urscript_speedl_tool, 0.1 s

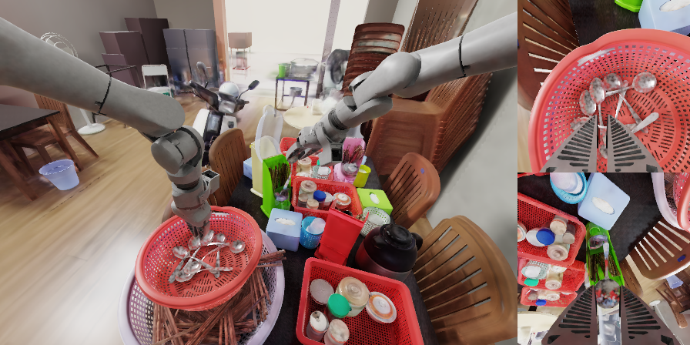R 131 388 638, -33 77 55, -93 -18 -31, 41. L -181 536 413, -8 99 14, 87 13 -47, 15. Base. Camera 746, 0 58 81, 100 -1 0

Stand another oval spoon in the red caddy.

speedl(in_tool([-0.018, 0.000, 0.024, 0.00, -0.10, -0.29]), a=5) # right
rq_move(255) # right
speedl(in_tool([-0.017, -0.007, 0.020, -0.03, -0.08, -0.12]), a=5) # left
rq_move(222) # left
set_base([0.000, 0.000, 0.00])
